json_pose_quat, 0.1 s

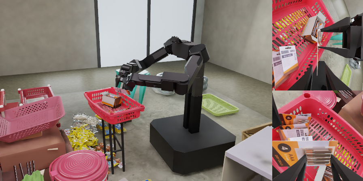R 557 14 179, 47 43 -77, 80 -57 17, 45. L 527 99 211, 9 -79 -61, -51 -56 65, 23. Camera 1013 1695 797, -31 -89 -34, -94 33 0
{"right": {"position": [0.557, 0.014, 0.179], "rotation": [0.079, -0.822, -0.456, -0.333], "gripper": 0.045}, "left": {"position": [0.527, 0.099, 0.211], "rotation": [0.414, 0.870, -0.217, 0.155], "gripper": 0.023}}

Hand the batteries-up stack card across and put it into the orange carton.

{"right": {"position": [0.556, 0.009, 0.180], "rotation": [0.079, -0.822, -0.455, -0.335], "gripper": 0.033}, "left": {"position": [0.529, 0.096, 0.214], "rotation": [0.412, 0.870, -0.219, 0.158], "gripper": 0.024}}
